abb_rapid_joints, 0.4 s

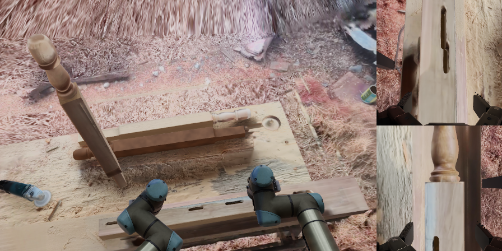R joints 85 -99 121 -118 -92 -93, 428 -284 185, 8 -5 -100, -100 2 -8, 87. L joints 42 -89 107 -101 -78 42, 438 168 198, 8 25 -97, 100 -2 7, 87. Camera 0 -1 1483, 55 -4 -83, -16 -99 -5
T_ROB_R: MoveAbsJ [84.9,-98.9,121.1,-117.7,-92.3,-93.4], vmax, fine, tool0;
T_ROB_R: g_MoveTo 87.2;
T_ROB_L: MoveAbsJ [41.8,-88.7,107.3,-100.8,-77.7,42.3], vmax, fine, tool0;
T_ROB_L: g_MoveTo 87.4;

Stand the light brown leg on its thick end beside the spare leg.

T_ROB_R: MoveAbsJ [83.9,-98.0,122.9,-119.9,-92.1,-94.7], vmax, fine, tool0;
T_ROB_R: g_MoveTo 87.6;
T_ROB_L: MoveAbsJ [41.3,-87.6,109.3,-103.8,-78.0,41.4], vmax, fine, tool0;
T_ROB_L: g_MoveTo 87.6;
